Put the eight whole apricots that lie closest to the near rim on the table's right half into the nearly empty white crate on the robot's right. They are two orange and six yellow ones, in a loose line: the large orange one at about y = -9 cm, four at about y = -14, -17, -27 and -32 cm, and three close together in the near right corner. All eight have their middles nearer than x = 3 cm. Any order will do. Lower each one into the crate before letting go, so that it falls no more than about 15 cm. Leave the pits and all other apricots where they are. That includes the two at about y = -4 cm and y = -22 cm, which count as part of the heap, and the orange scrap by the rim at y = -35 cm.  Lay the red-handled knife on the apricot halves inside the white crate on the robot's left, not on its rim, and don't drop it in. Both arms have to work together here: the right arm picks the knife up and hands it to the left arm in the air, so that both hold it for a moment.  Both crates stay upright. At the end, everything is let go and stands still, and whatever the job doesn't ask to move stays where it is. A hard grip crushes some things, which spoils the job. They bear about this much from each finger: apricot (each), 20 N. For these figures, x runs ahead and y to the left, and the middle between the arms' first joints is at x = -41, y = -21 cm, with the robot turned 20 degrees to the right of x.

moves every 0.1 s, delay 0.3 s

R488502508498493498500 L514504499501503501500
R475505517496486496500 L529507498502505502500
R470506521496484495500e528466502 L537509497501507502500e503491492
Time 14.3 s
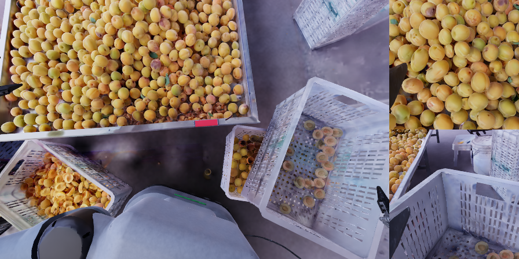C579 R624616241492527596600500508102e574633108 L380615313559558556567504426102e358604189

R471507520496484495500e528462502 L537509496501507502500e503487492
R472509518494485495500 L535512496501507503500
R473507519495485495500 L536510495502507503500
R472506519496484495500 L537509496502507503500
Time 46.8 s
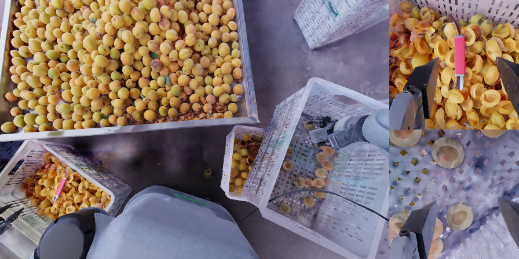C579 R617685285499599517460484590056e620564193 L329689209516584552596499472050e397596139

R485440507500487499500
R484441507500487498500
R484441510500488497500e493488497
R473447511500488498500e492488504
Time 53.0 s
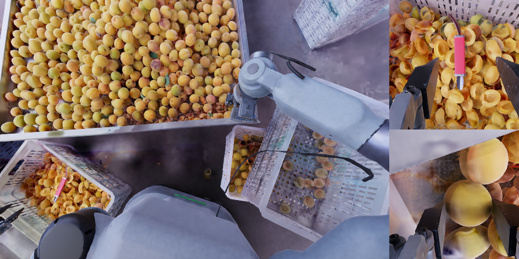C579 R539684308500600506402498520039e595568245 L329689209516584552596499472050e397596139

R502466501
R505457500e508486484
R508451500e510486481
R509451498
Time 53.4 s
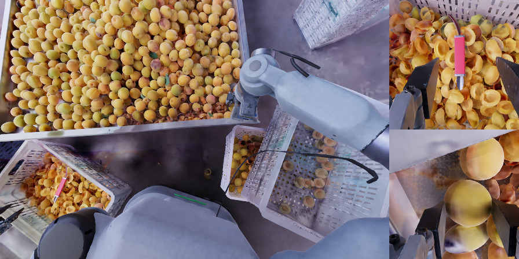C579 R540677307500600505402499520039e596565242 L329689209516584552596499472050e397596139

R505470500
R501490502
hold
hold
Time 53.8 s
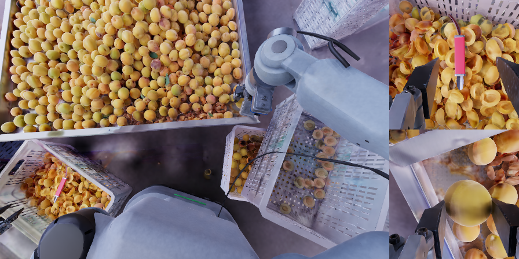C579 R543660307500600506402498520039e598560236 L329689209516584552596499472050e397596139

R513492497500503500500
R525485494500506501500
R532482494500508502500
R531483492500508502500
R531482493501508501500
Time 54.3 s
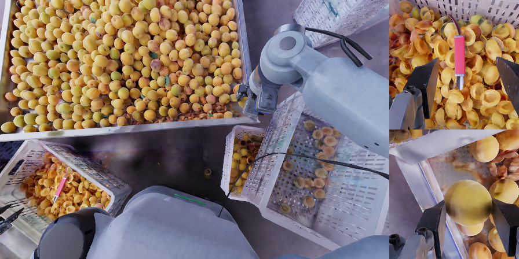C579 R548657305499600506403498524039e601559232 L329689209516584552596499472050e397596139

R530482493500508501500
R530482493500508501500
R531482494501508502500
R531481494501508502500
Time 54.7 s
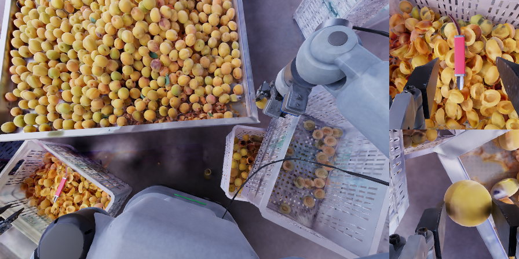C579 R560651301498600506406496535039e607558221 L329689209516584552596499472050e397596139

R531482494500509501500e504491477
R531482495500509501500e502489478
R533482495501508501500
R535486494501508502500
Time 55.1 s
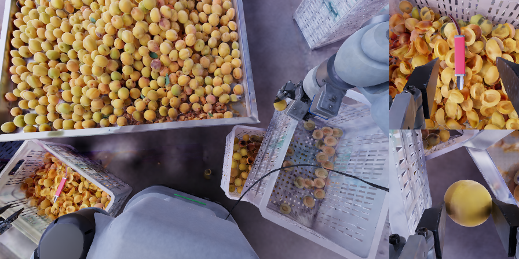C579 R572644298496600506411494546039e612557212 L329689209516584552596499472050e397596139

R534489493501509502500
R535495493500509501500e504497481
R535499493500508502500e502497483
R535507493500509502500
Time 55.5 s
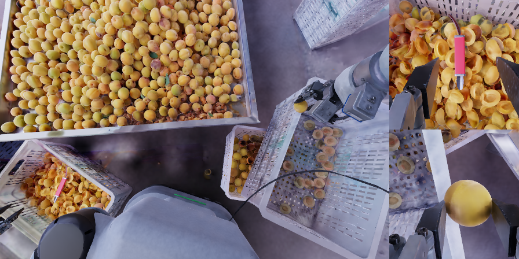C579 R586638294495600507417492556039e614556203 L329689209516584552596499472050e397596139

R533513494501509502500
R527521494500508501500
R523526494500509502500e506508493
R518530495500509502500e505508495
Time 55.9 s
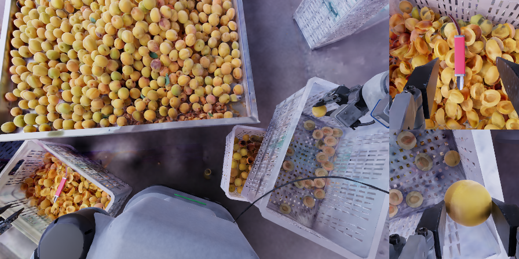C579 R600641291493599508425490565039e616558197 L329689209516584552596499472050e397596139

R516531495499508501500
R510534496499507502500
R510535496500508502500
R509536496500508502500
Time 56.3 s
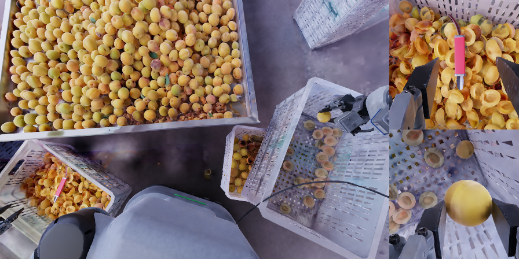C579 R608652289492599509434488574039e619562194 L329689209516584552596499472050e397596139

R507536497499508502500
R507535496499508502500
R508530497500507501500
R506521498500505501500
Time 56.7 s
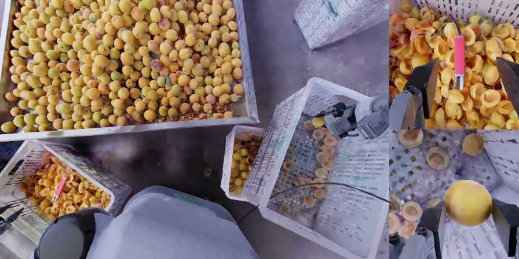C579 R612667288491599510443487581039e622567194 L329689209516584552596499472050e397596139

R504517499500504501500e504512500
R505516499500504501500e504512500
R503512499500503501500
R503508501500503500500
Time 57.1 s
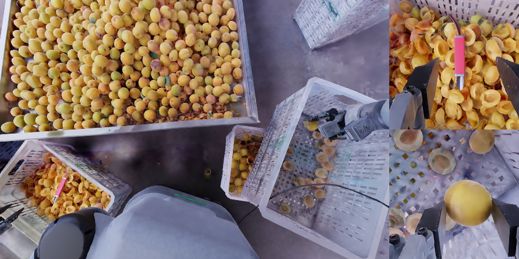C579 R614677287490599510450486585039e623571195 L329689209516584552596499472050e397596139

R503508501
R503508500500502500500
R503506500
R503505501500502501500
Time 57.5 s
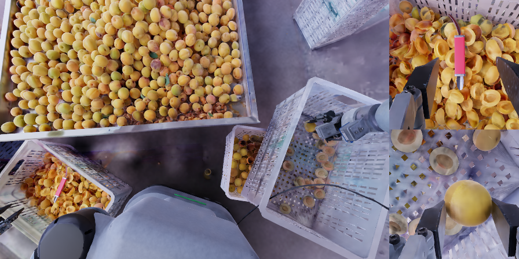C579 R615681287490599510453486587039e624574195 L329689209516584552596499472050e397596139

R503504501
R502505500500501500514
R501505500500500500511
R501505500500500500507
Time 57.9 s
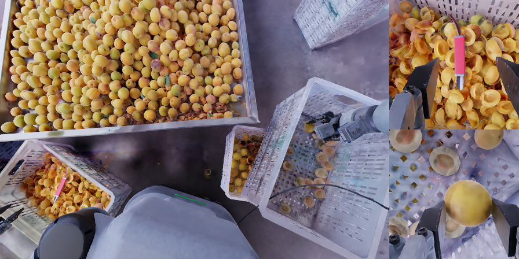C579 R616683287489599510455486588039e624575196 L329689209516584552596499472050e397596139

R501503500
Re502504498
hold
hold
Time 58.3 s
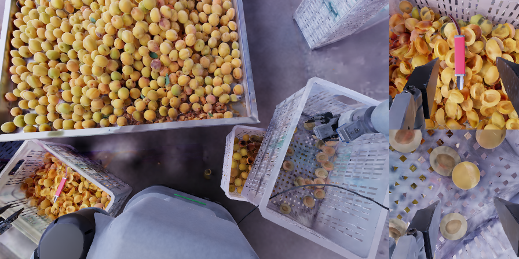C579 R616685287489599510455486588049e625575196 L329689209516584552596499472050e397596139

hold
R495476502499497499500
R490452503497494499500
R486439508497491500500
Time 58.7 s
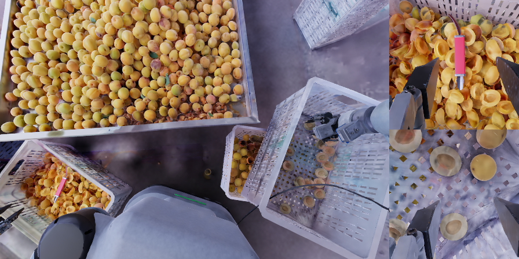C579 R616685287489599510455486588049e624575196 L329689209516584552596499472050e397596139

R489440507497492499500
R490441507497493499500
R489440507498492499500
R486442508498492499500
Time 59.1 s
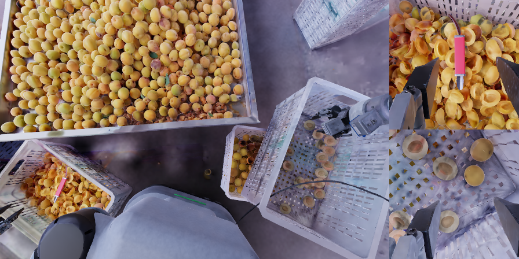C579 R611664287488599502446492584049e621568198 L329689209516584552596499472050e397596139

R482443508497493499500e474464515
R471451511497492499500e461453521
R464459511497492498500
R465478509496494498500
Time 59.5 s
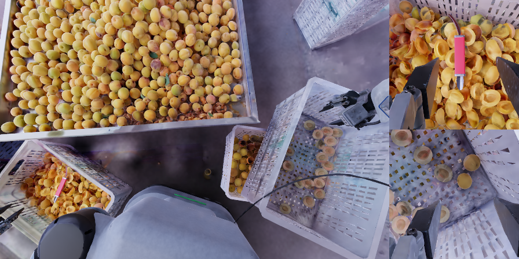C579 R603641289487599495437496577049e613556203 L329689209516584552596499472050e397596139

R469492509497495498500
R470504507497496499500
R467509507498495499500
R467513507497495499500
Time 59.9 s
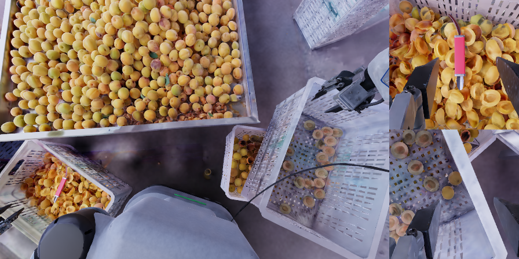C579 R588630293490599490430500571049e599543212 L329689209516584552596499472050e397596139

R467515506497495500500
R468517506497495500500
R469518506497495500500
R468519506497495500500
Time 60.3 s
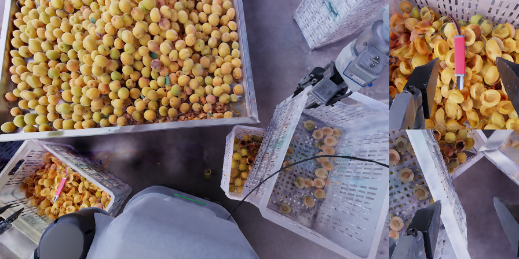C579 R575634297491599486425503567049e593542221 L329689209516584552596499472050e397596139

R469518506497495500500
R469517507498495500500
R468517508498495500500
R469518507497495500500
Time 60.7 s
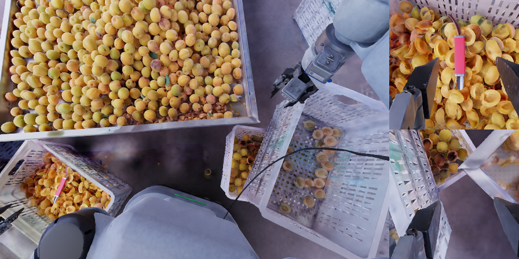C579 R562642299493598481421506561049e587543230 L329689209516584552596499472050e397596139

R469518507497495500500e490517525
R470519507497495500500e493520524
R469521507498495501500
R473523506498495500500
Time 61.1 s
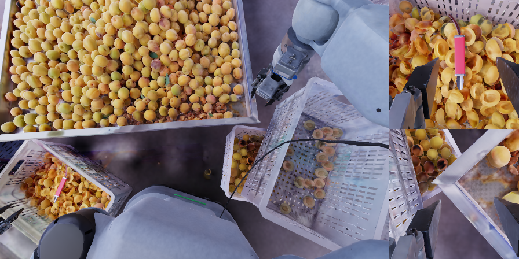C579 R550649302495597477417509555049e581547239 L329689209516584552596499472050e397596139

R478522504498496500500
R485516503498497500500e498518514
R490514501498497500500e503518511
R490514501
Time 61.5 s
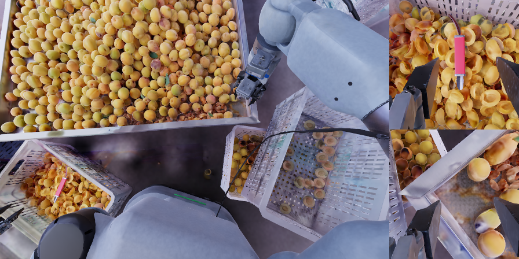C579 R539658305496596473413510549049e577554247 L329689209516584552596499472050e397596139

R492514500499498500500
R495508500
R497507500e504509504
R498507501e506510503
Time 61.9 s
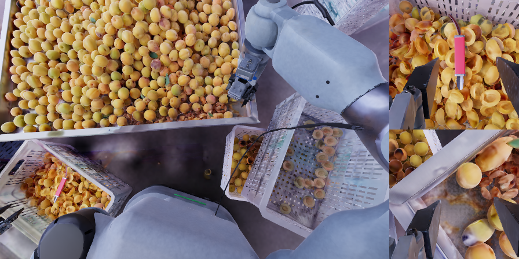C579 R536664305497596471412511546049e577559252 L329689209516584552596499472050e397596139

R497507499499499501500
R498506499
R499505500
R498505499499499500500
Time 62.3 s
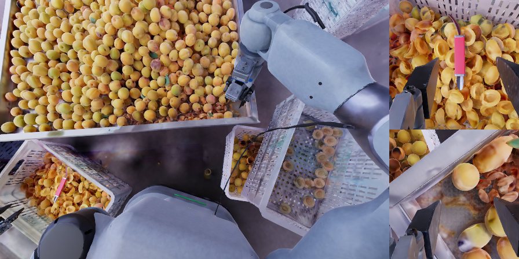C579 R535667305498596471411512545049e577562253 L329689209516584552596499472050e397596139

R499506499
R499506500
R499503500
Re504504501
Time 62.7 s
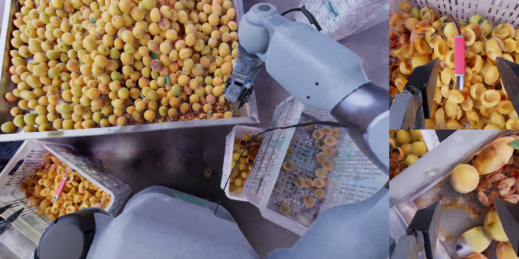C579 R535669305498595470411512544049e577563254 L329689209516584552596499472050e397596139

Re504504500
hold
hold
hold
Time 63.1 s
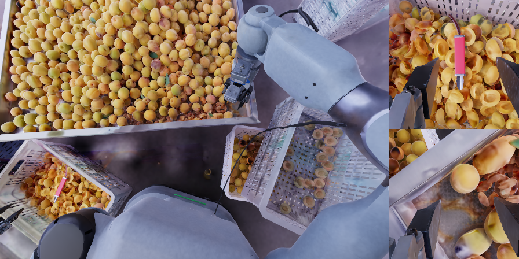C579 R535670305498595470411512544049e577564255 L329689209516584552596499472050e397596139

hold
R500513496
R500525492499500501500
R499528488
R499524490
R499518492
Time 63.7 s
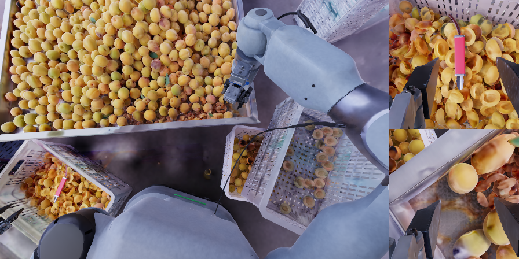C579 R535674304497595470411511544049e578566255 L329689209516584552596499472050e397596139

R500514493e508511501
R500507497500500500495e507509500
R498502498500500501495
R499500500500500500492
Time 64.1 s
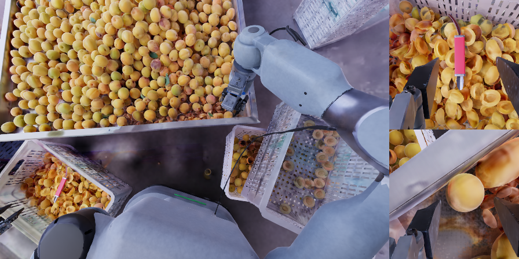C579 R535682301498595469411512544049e579569256 L329689209516584552596499472050e397596139

R500500500500500500492
R499500500500500500492
R499500500500500500492
R499500500500500500492
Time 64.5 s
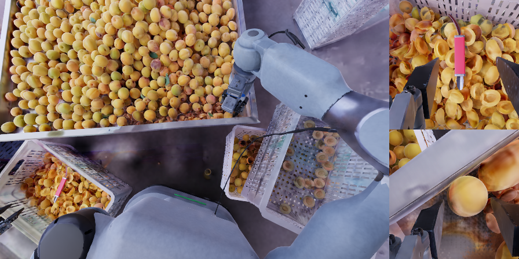C579 R535683300497595469411512544041e581571256 L329689209516584552596499472050e397596139

R499500500500500500492
R499500500500500500492
R500500500500500500492
R500500500500500500492
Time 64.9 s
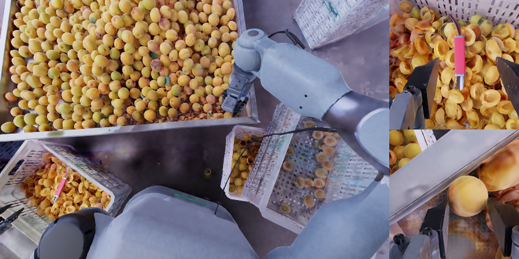C579 R535683300497595469411512544034e581571256 L329689209516584552596499472050e397596139

R500500500500500500495
R500500500500500500506
R500491503
R500482505
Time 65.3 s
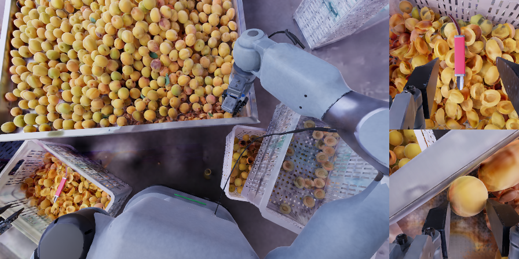C579 R535683300497595469411512544032e581571256 L329689209516584552596499472050e397596139

R503467507
R505458506
R509452504
R513451501
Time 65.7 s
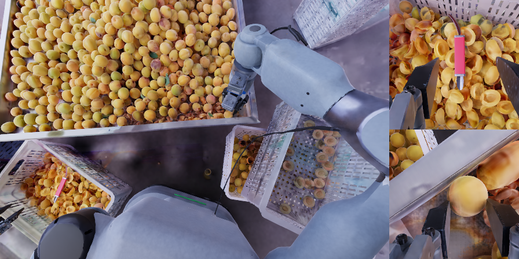C579 R534676301497595468411512544032e581568254 L329689209516584552596499472050e397596139

R509471501
R505491502
R503501499
R502501500
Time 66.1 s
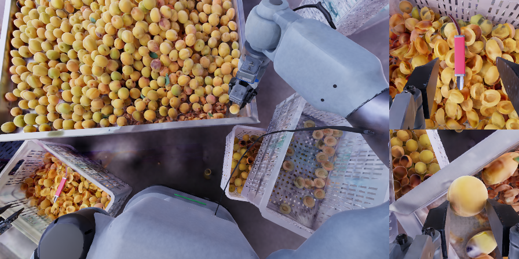C579 R537659302497595469411511544032e581561250 L329689209516584552596499472050e397596139

hold
R515494498502502500500
R528487496503505500500
R533484496504506499500
R531485495504505499500
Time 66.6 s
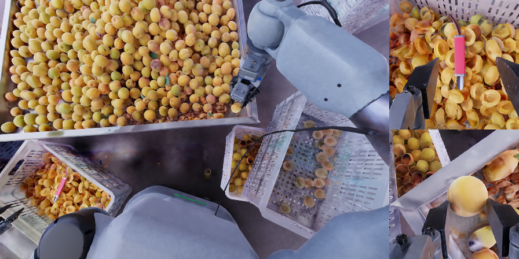C579 R540659301497595470411511545032e583559247 L329689209516584552596499472050e397596139

R530485494504505500500e512481474
R531485495504506500500e510480473
R532484495504505499500
R532485495504505499500
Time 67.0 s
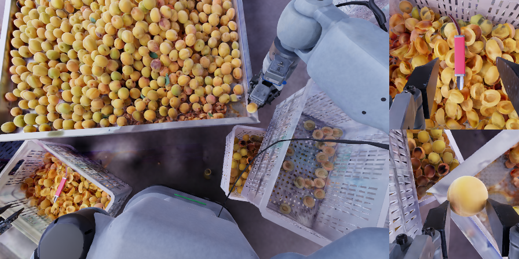C579 R553652299495597476415508553032e591554238 L329689209516584552596499472050e397596139

R531485495505505499500
R531485495505505500500e510488474
R530484495504506500500e507488475
R532484495504506499500
